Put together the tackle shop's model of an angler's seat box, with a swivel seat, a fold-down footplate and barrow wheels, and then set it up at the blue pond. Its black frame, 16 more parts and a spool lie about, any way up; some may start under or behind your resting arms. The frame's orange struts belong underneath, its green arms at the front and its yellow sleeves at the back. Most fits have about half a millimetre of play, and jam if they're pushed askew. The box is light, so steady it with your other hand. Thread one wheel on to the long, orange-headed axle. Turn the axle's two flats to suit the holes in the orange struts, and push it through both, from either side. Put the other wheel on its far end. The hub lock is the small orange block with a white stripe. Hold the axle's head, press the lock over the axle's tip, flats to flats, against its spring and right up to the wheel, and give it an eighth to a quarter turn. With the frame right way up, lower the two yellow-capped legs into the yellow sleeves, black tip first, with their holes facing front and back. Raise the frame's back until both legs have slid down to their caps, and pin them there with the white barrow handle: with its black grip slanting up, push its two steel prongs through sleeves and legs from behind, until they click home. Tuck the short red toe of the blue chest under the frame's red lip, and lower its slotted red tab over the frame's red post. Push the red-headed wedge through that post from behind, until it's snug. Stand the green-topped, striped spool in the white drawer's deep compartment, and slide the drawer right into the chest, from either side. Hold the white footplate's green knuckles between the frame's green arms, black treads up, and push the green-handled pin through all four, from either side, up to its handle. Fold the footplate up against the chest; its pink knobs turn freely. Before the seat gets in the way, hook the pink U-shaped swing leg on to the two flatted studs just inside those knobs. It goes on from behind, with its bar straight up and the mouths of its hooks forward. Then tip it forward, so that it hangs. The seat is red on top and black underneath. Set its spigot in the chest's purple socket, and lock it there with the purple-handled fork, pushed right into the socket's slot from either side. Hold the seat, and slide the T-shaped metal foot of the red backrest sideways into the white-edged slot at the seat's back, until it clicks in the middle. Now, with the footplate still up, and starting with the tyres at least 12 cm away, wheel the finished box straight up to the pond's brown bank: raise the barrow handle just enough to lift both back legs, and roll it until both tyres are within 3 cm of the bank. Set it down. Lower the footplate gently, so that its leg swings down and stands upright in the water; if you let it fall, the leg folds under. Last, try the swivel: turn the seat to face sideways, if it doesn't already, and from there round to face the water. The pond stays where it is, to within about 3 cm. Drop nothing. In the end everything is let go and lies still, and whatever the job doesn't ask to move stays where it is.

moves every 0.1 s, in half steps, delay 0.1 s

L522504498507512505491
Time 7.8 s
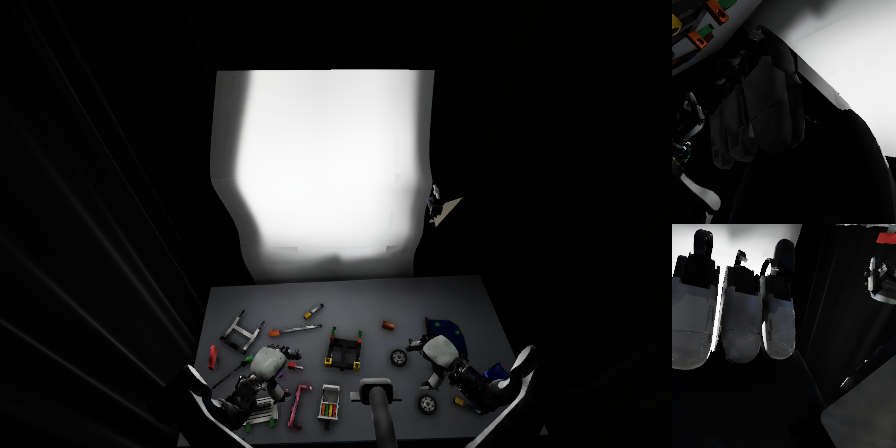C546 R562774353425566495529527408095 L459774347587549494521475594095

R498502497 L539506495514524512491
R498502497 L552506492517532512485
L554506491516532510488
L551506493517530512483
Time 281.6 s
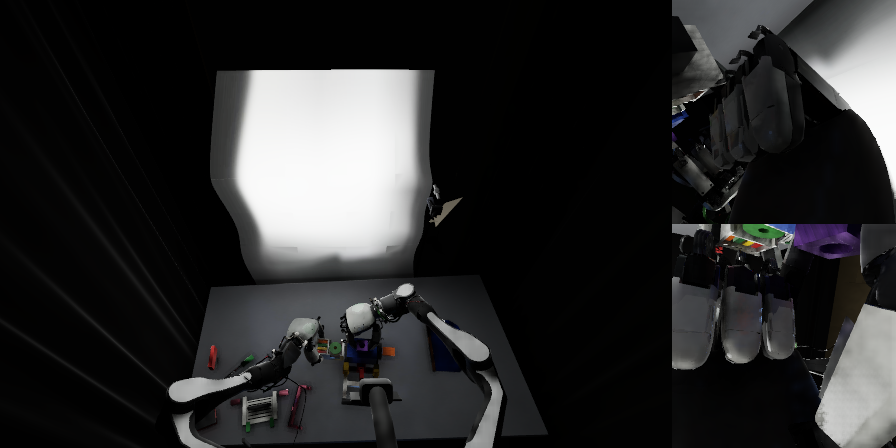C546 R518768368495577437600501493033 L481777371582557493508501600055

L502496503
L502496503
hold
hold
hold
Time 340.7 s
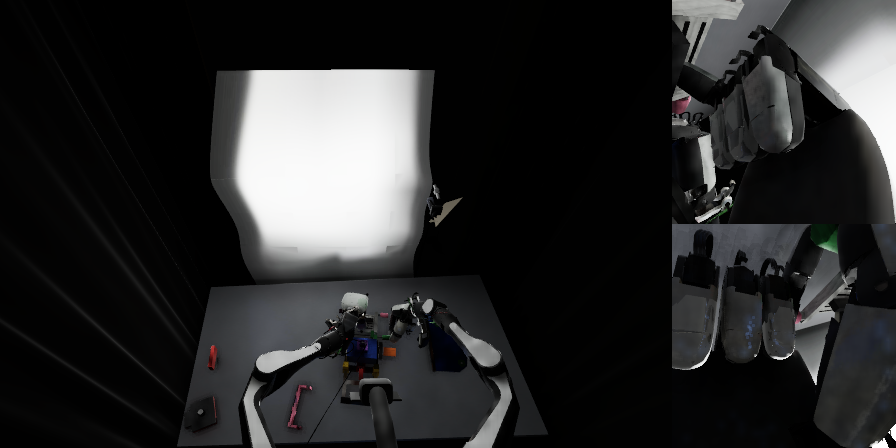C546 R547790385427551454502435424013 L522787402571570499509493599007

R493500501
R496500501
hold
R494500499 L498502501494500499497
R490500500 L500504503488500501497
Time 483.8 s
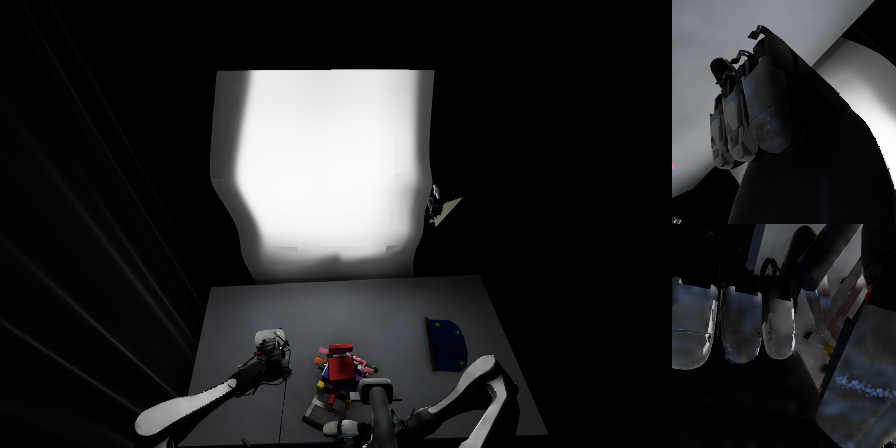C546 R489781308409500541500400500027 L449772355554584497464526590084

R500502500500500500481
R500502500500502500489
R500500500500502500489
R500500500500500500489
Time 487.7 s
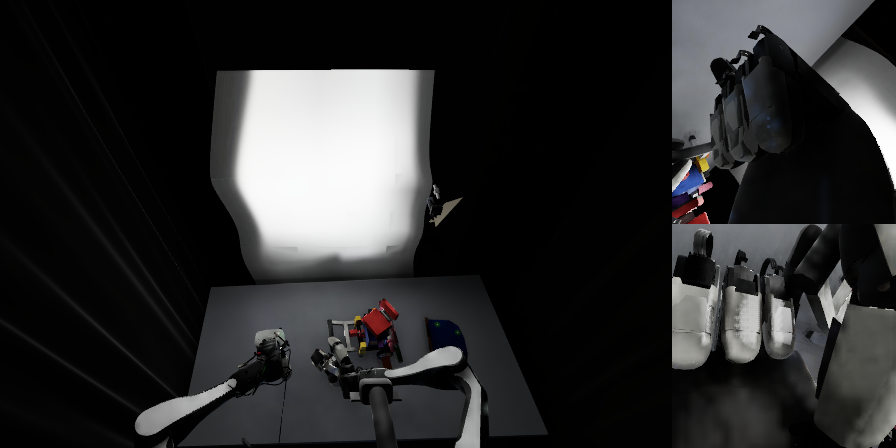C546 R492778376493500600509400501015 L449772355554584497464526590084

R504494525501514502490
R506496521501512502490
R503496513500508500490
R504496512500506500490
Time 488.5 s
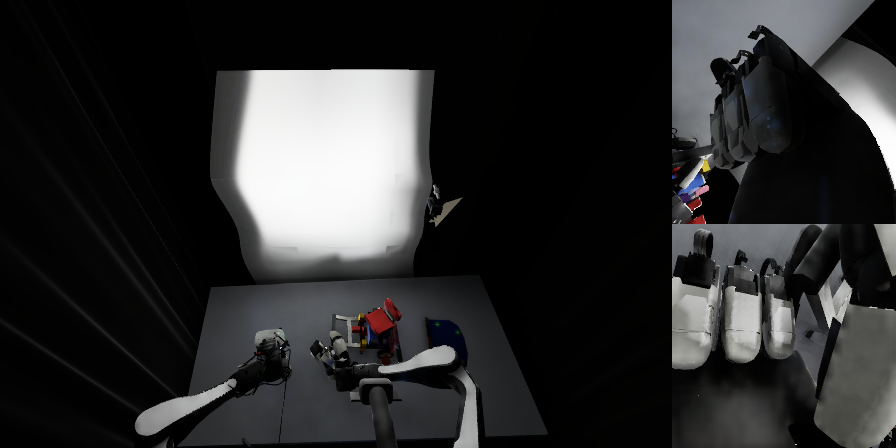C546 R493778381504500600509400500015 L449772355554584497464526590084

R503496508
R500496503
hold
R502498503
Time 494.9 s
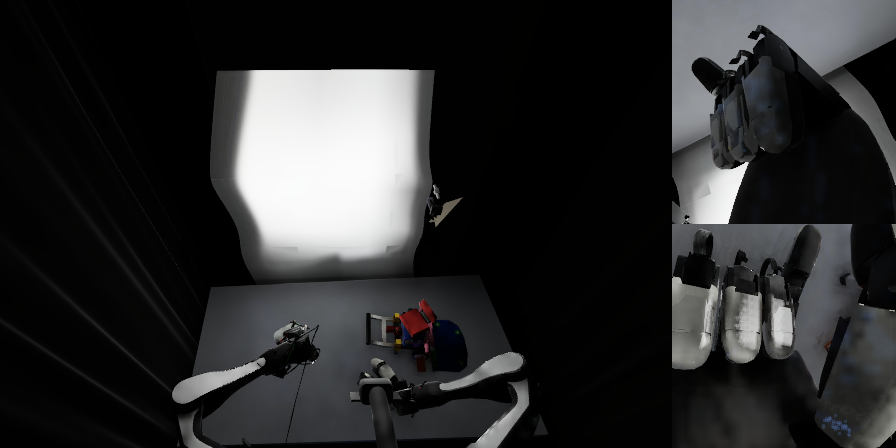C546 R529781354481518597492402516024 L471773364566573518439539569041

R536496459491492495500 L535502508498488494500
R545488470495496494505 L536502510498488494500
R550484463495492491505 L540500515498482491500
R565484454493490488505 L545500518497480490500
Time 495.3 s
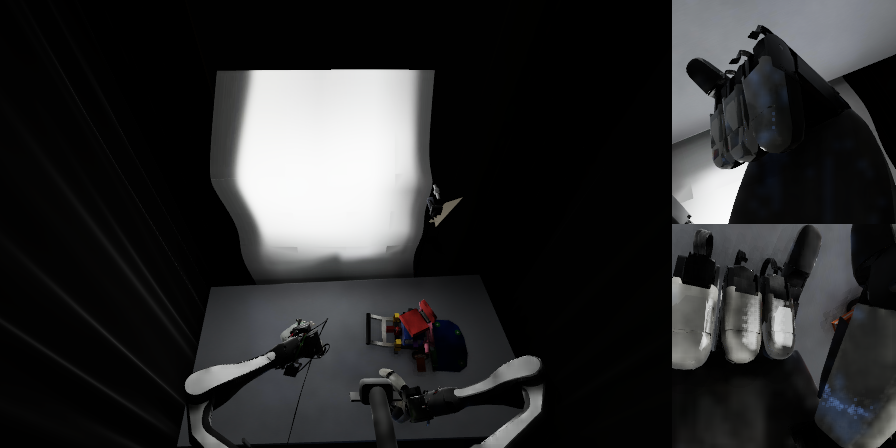C546 R535780347476523594487403521024 L477773366568570523435542563035

R575478469494494487500 L551502516496480488500
R580470485499498486500 L552502515497480490500
R583466495503500485500 L550502514497480490500
R582464504506500485500 L550502514497480490500
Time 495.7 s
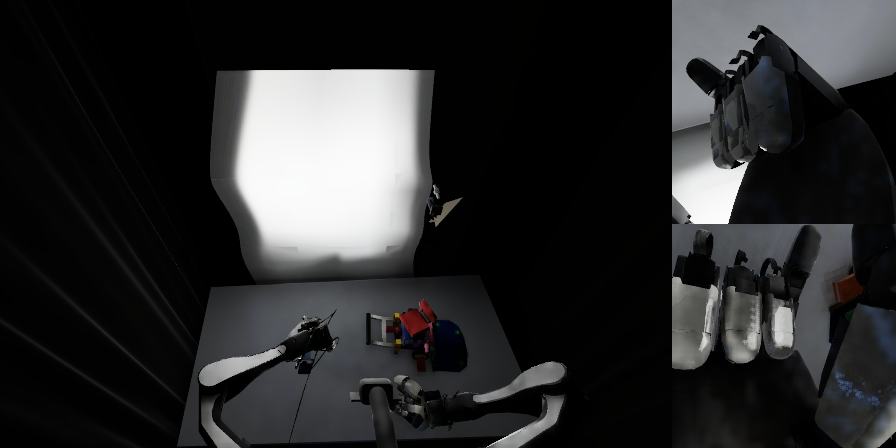C546 R548777340472529591476406523025 L486773371568564535428549550035

R580464514508500484500 L548502516495480491500
R579462519508500484500 L549500517495480491500
R579462519508500484500 L549500517497480490500
R580462521509502483500 L550500514497480490500
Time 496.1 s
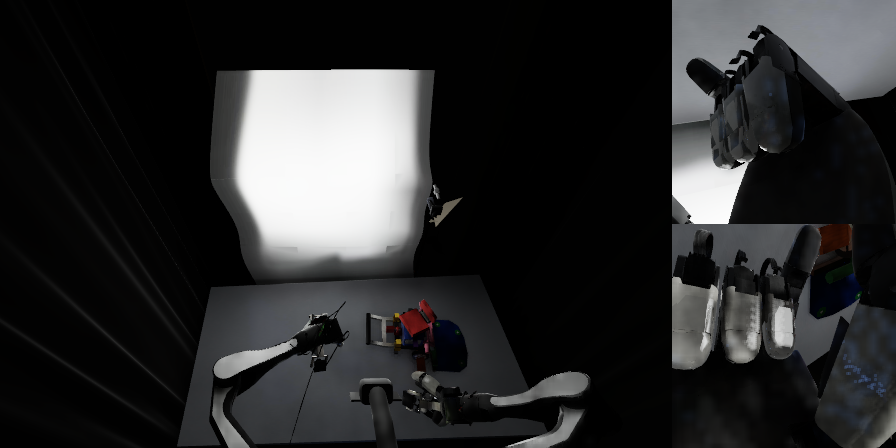C546 R562771341472529592466408519025 L495774374567560544425555538035

R580464524508502481500 L547502514497480490500
R556474517507502487500 L533500510498488494500
R555472518503500485500 L537500511497486492500
R562470520497496477500 L545500515497478490500
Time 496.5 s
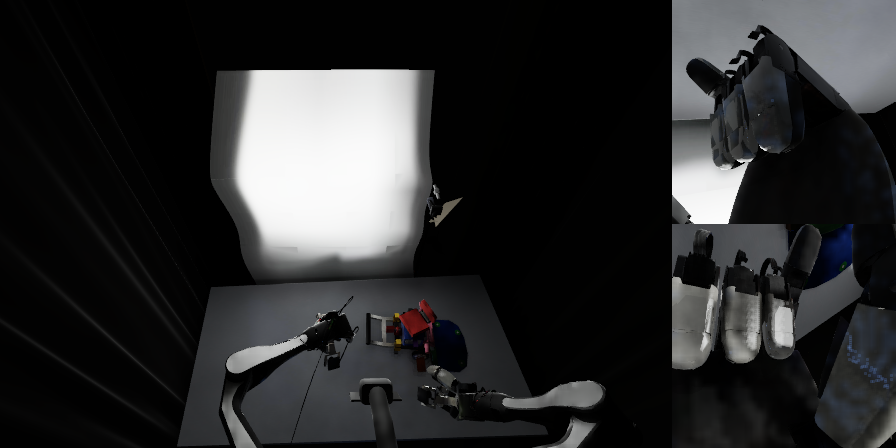C546 R573766343474529592457411516025 L502774377564557551425560528035

R564466526501502479500 L547502514497480490500
R562466540506502482500 L558502515496478488500
R552474546503496485500 L566502522496472485500
R523490551510492503500 L568512528496478488500
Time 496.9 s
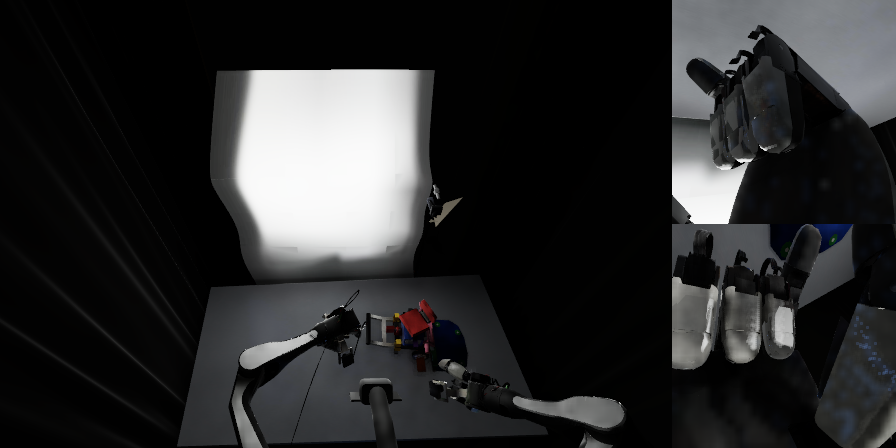C546 R583762347475534590444418515025 L511775381559553561426566514035

R494504548516492518500 L561520526497488492500
R480516529511488517500 L546520522498492494500
R472524517501488512500 L526512510
R475522517499492508500 L511504501
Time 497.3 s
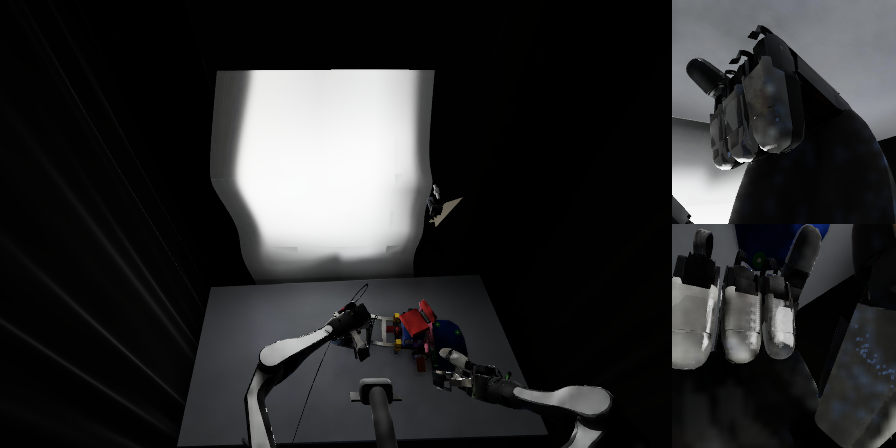C546 R584761355469525592449414506025 L520777386556551565429570507035

R478518517499496506500
R481514515501496504500
R482510512
R486508511500496503500
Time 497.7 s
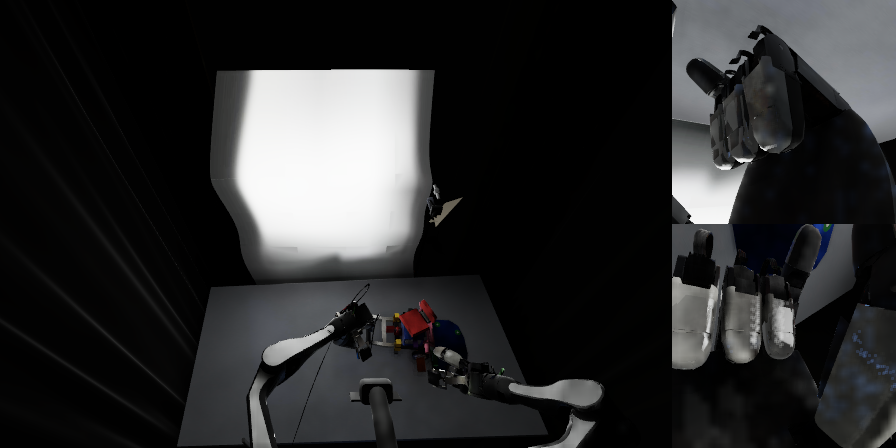C546 R580765358465524591452412504025 L522777386556551565429571506035

R486508511
R487508513501498504500
R486508511
R491504507
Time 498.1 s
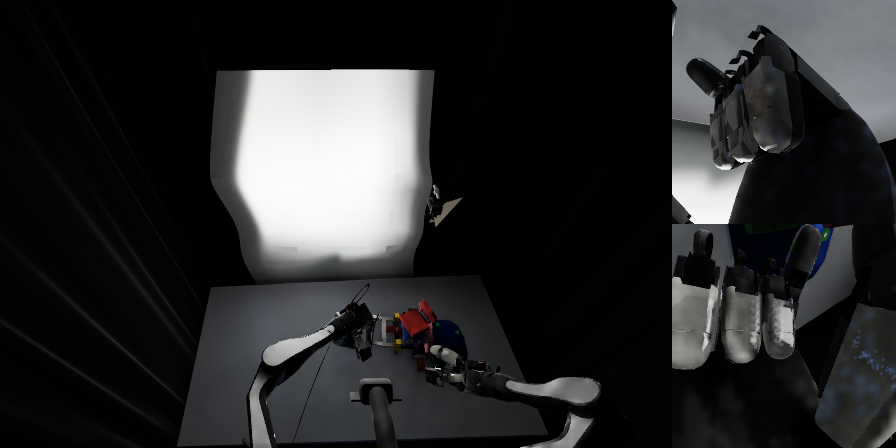C546 R578766360463523590453412503025 L522777386556551565429571506035

R494502502
hold
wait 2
R491506507 L506508508
R486512514 L510514513
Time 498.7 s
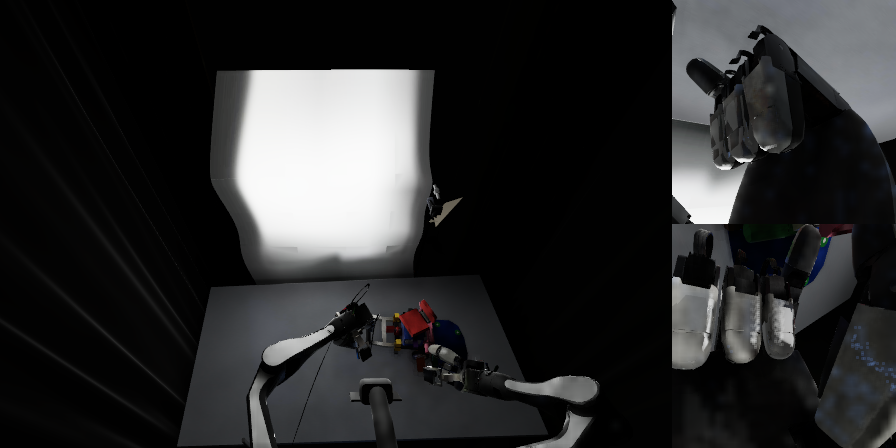C546 R577767361462523590454411503025 L521778386556551565429571505035

R483514514 L514516514
R483512511 L517514509
R486510508 L516512508
R487508510 L513510507502502499500
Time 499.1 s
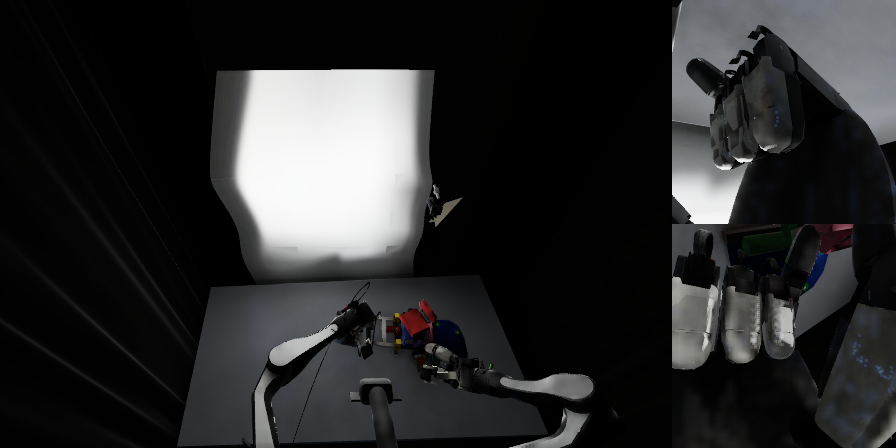C546 R575769363462523590454411503025 L523780389555551566429570505035

R489508509 L511510507
R489508509 L511512507
R491508507 L509510505
R494504505 L508506501
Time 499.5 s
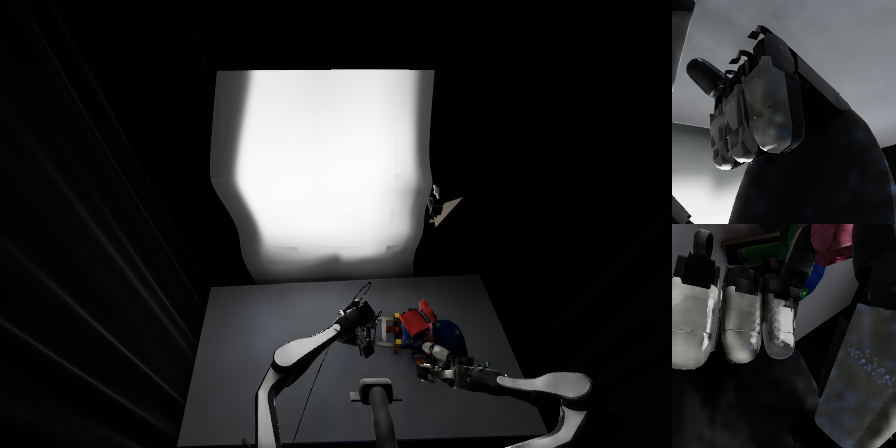C546 R573771365462523590454411503025 L524782391556550566429571505035

R497502502 L506502501
hold
hold
hold
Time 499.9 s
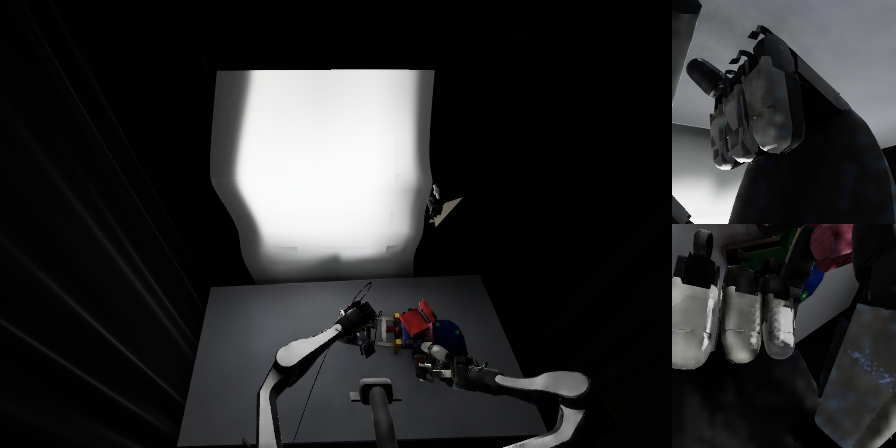C546 R573771365462523590454411503025 L525782391556550566429571506035

hold
hold
R500498500500500500473 L502500499502500499467
R500498500500500500473 L502500499502500499467
R500500500500500500485 L499500498500500500481
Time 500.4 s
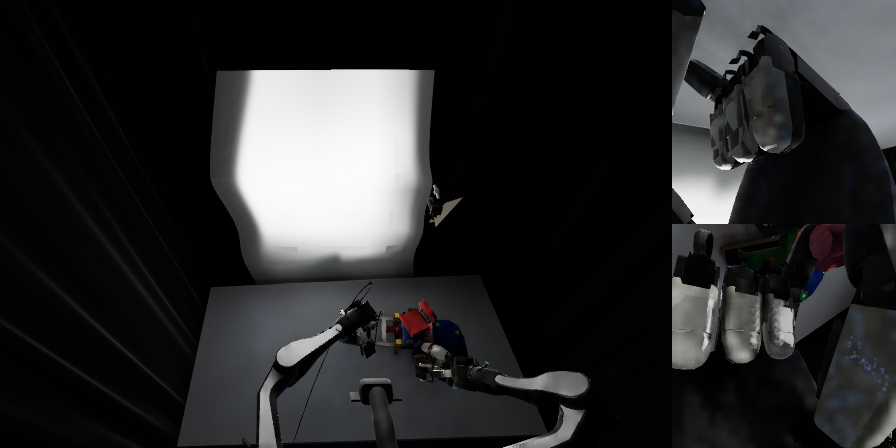C546 R573771365462523590454411503016 L525782391556550566430571506019

R499500498500500500490 L499500498500500500488
R499500498500500500490 L499500498500500500488
R500500500500500500490 L502500499500500500488
hold
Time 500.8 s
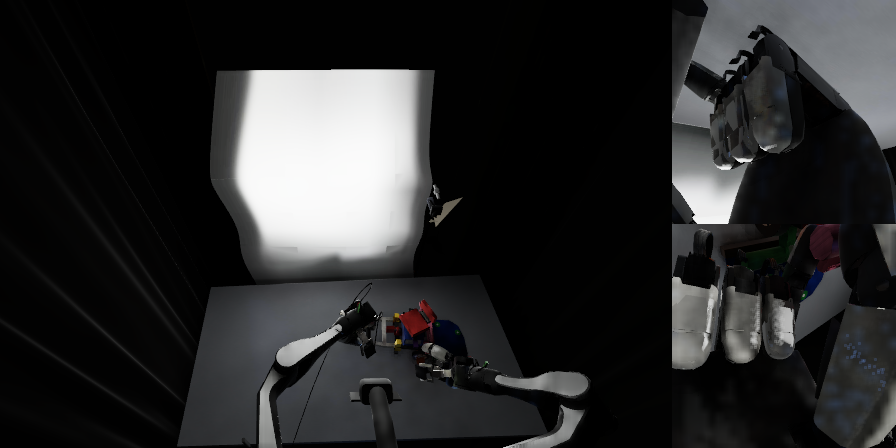C546 R573771365462523590454411503014 L525782391556550566430571506016

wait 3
R513494497499500496490
R528488493498500491490
R543486497499502488490
R552486502500504487490
R551490500500502487490
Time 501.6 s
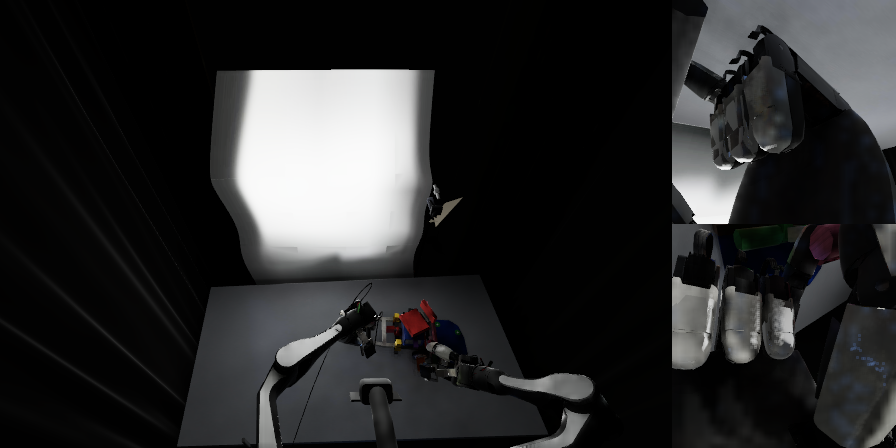C546 R577769365463525589450414503014 L525782391556550566430571506016

R550494499500502487490
R549500497500500487490
R546502497499500488490
R545508495499500488490
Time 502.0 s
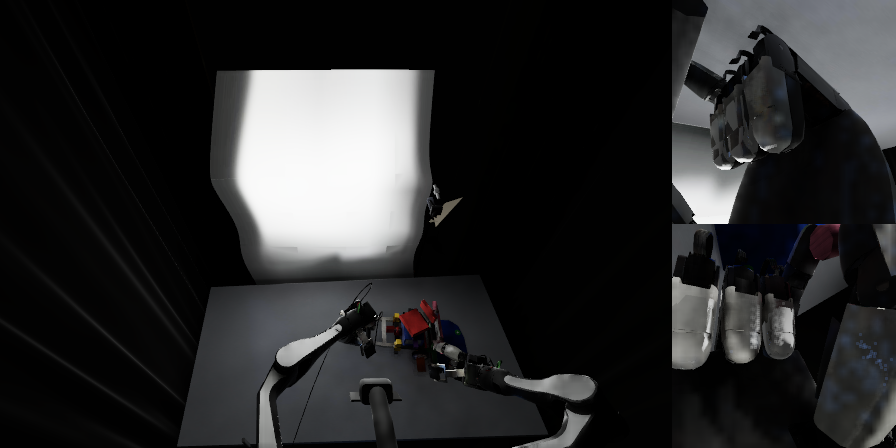C546 R585769364465528590444418504014 L525782391556550566430571506016

R543512497499500488490
R540518496499500488490
R540520496499500488490
R538524496499500488490
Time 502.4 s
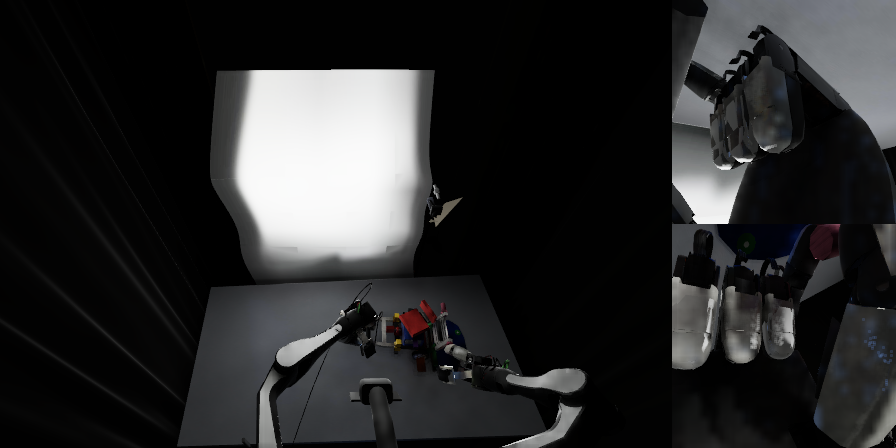C546 R593771363468531589438422505014 L525782391556550566430571506016

R536526497499498488490
R533530497499500488490
R532534498499500488490
R526536497499500488490
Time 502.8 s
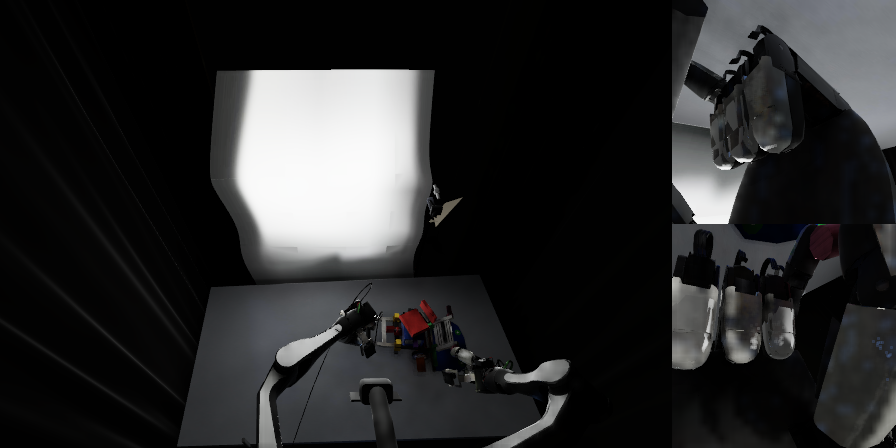C546 R599776363470533589433426505014 L525782391556550566430571506016

R526538497499500488490
R520540497497500490490
R516538498497500490490
R510528500499500493490
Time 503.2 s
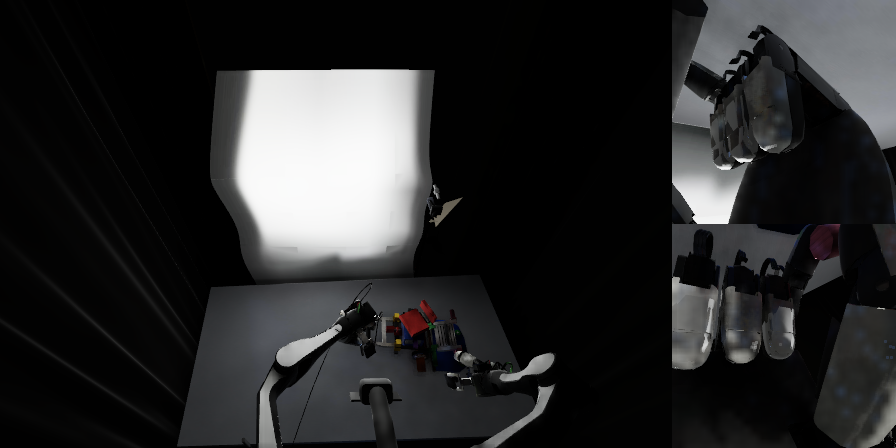C546 R603782363472536589428431505014 L525782391556550566430571506016

R507524499501500494490
R504522499499498496490
R504520499499500496490
R504518499499500496490
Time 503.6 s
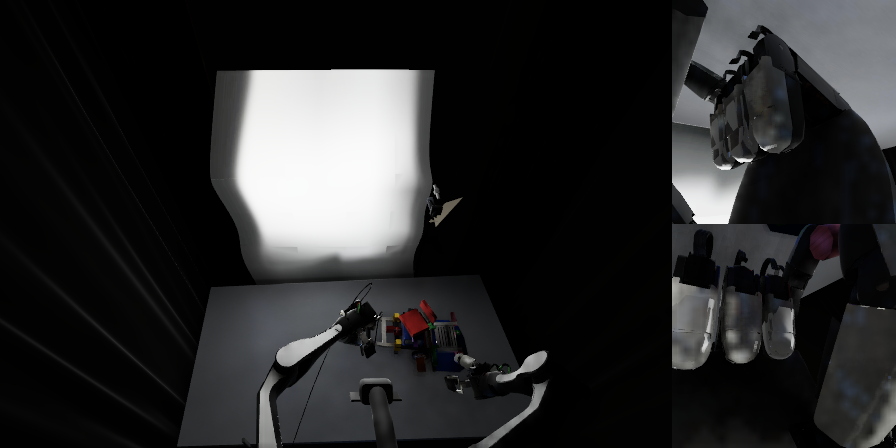C546 R605787363474537589425434505014 L525782391556550566430571506016

R503518500499500496490
R503516500499500496490
R503514500499500496490
R503508500
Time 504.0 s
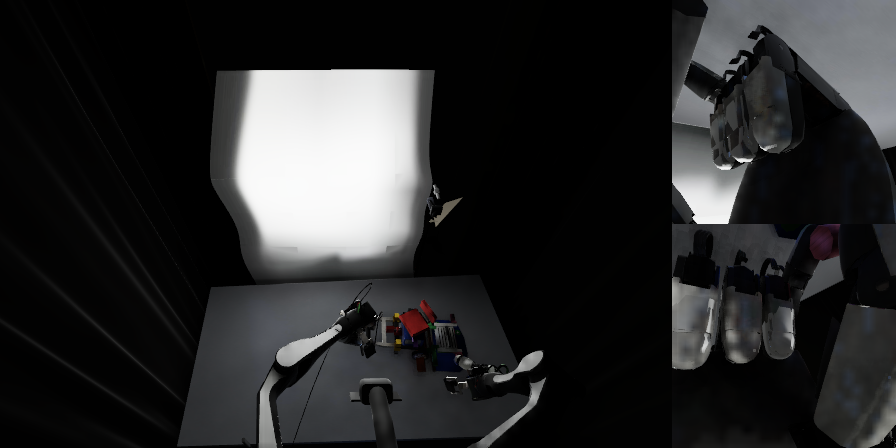C546 R605790363475538589423436506014 L525782391556550566430571506016

R503504500
hold
hold
hold
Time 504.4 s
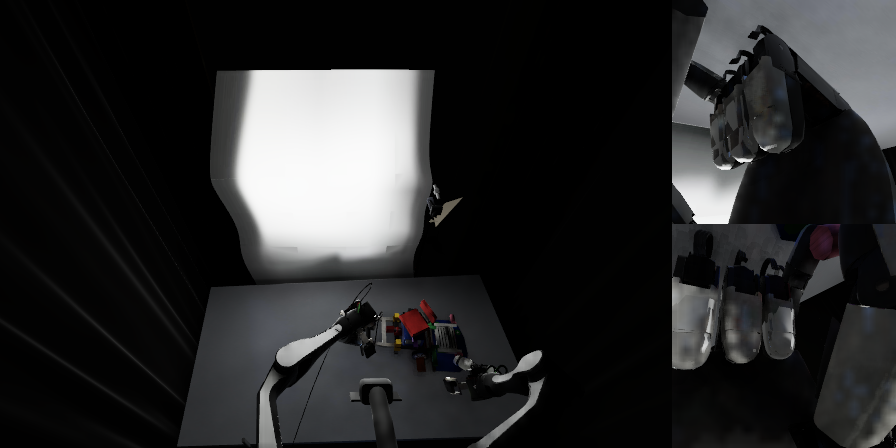C546 R605790363475539589423437506014 L525782391556550566430571506016

hold
hold
hold
hold
hold
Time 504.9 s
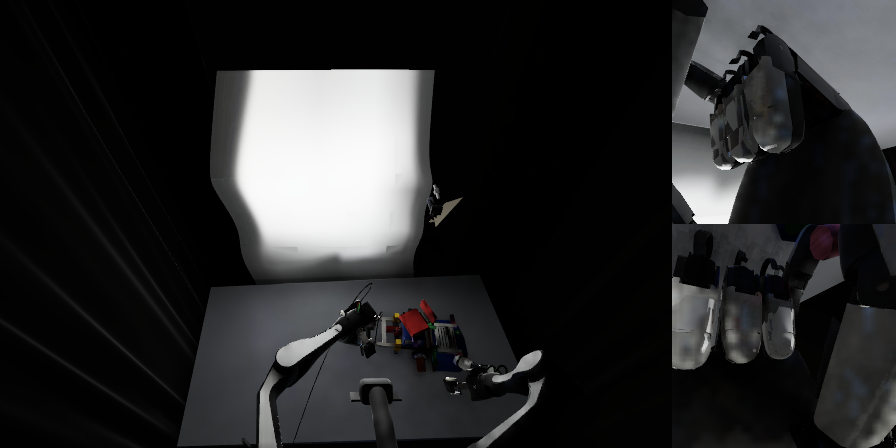C546 R605790363475539589423437506014 L525782391556550566430571506016

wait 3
R500500500500500500519
R500500500502500499519
R500500500500500500515
R499500498500500500509
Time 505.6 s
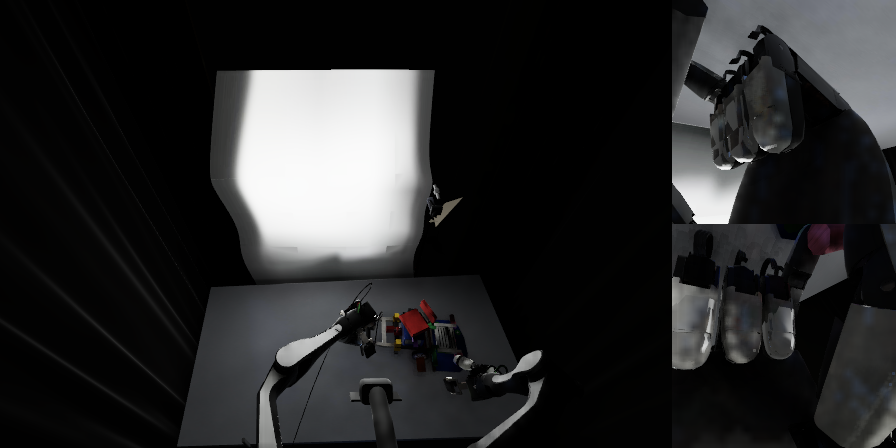C546 R605790363475538589423437506019 L525782391556550566430571506016

R497500500500500500507
R497502500500500500505
R499500498500500500505
R500500500500500500505
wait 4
R502470473502498499500
R503440446503496498500
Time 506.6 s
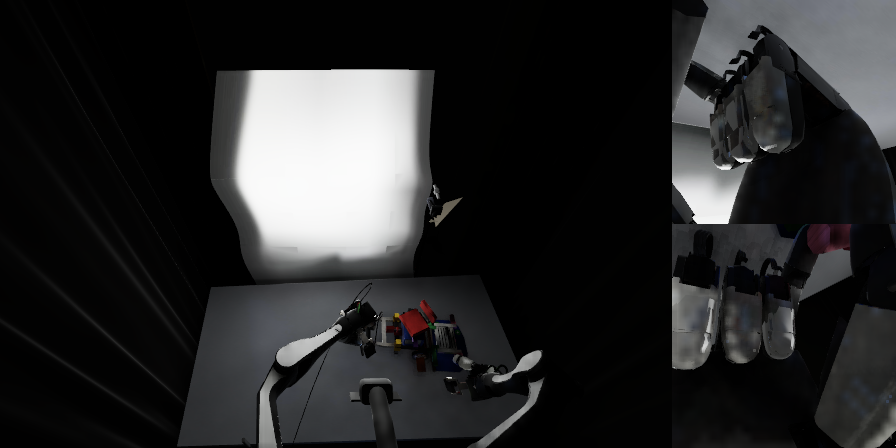C546 R605790363475538589422437505023 L525782391556550566430571506016

R478424469507492489500
R451424506510488484500
R427428537516488485494
R419436543517488486494
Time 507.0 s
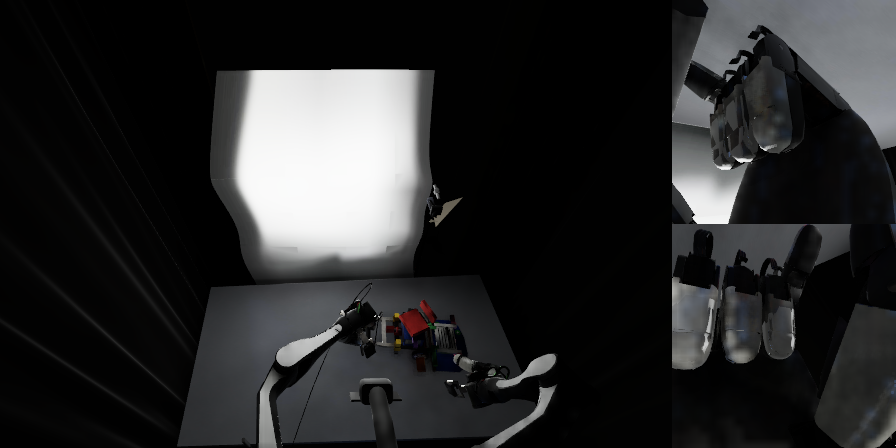C546 R601777360473536589417444497023 L525782391556550566430571506016

R419438546518490488487
R419440546518490488489
R416444546517488486483
R418448545516488488488
